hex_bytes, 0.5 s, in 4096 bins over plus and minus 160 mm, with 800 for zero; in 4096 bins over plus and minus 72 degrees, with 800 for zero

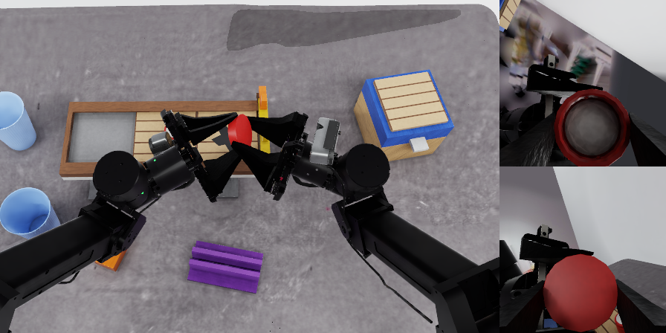R 16 658 370, -92 -17 34, 28 30 91, 56. L 4 658 370, 87 -18 46, -38 -84 39, 56. Camera 928, 3 90 43, 100 -4 0

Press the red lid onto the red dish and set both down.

8108007F880480B8058557F17FA8067FE8048012F0
